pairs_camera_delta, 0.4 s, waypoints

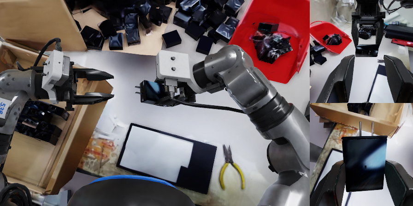R 8 -22 562, -74 27 61, -3 -93 37, 42. L -91 -32 518, 99 -1 15, 6 93 -37, 36. Camera 753, 0 -33 -94

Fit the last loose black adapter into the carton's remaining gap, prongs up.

R: position x=-8 y=-2 z=-10 rotation rx=+0.1 ry=-1.4 rz=-0.2 grip=-42 | L: position x=+2 y=+0 z=+0 rotation rx=+0.0 ry=+0.3 rz=+0.0 grip=-1
